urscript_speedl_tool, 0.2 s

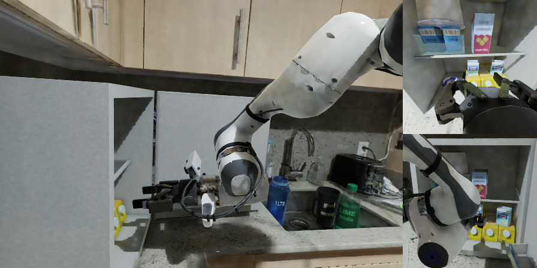R -154 279 562, -99 15 2, 2 2 100, 81. Camera 489, 1 17 99, 100 -6 0

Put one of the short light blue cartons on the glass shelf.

speedl(in_tool([-0.060, -0.024, 0.049, -0.04, 0.02, 0.01]), a=5)
rq_move(14)
